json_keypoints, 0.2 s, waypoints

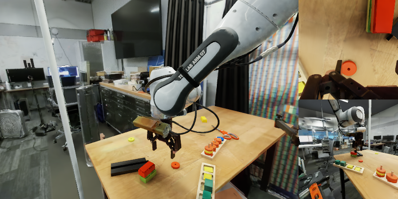R 481 44 71, -1 -1 -100, 100 7 -1, 88. Camera 135 458 436, 69 -68 -24, -71 -70 -3
{"arm": {"points": [482.1, 44.8, 190.7, 426.8, 39.6, 71.4, 534.3, 47.5, 70.0]}}

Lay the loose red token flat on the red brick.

{"arm": {"points": [453.5, -2.2, 143.1, 399.3, -6.8, 23.4, 506.1, 2.7, 22.7]}}
